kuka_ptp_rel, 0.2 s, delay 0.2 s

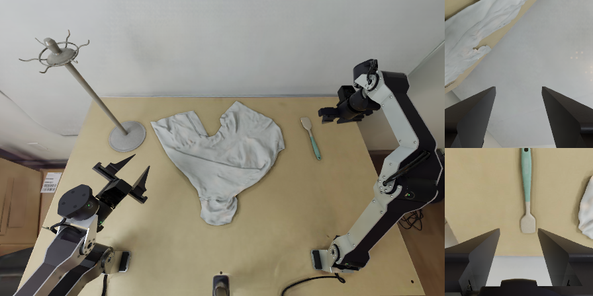R joints -6 119 112 -71 -1 -8, 445 -404 128, 22 -1 -98, -1 100 -2, 54. L joints -13 36 12 11 9 41, 269 250 157, 89 -39 -23, 44 65 62, 53. Camera 41 3 702, 46 -1 -89, 0 -100 1

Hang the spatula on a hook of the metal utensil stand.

R: PTP_REL {A1 0.73, A2 5.29, A3 4.34, A4 -2.45, A5 0.44, A6 -0.75}
R: GRIP(46.1)
L: PTP_REL {A1 -1.37, A2 1.64, A3 0.69, A4 0.87, A5 0.08, A6 2.11}
L: GRIP(51.2)
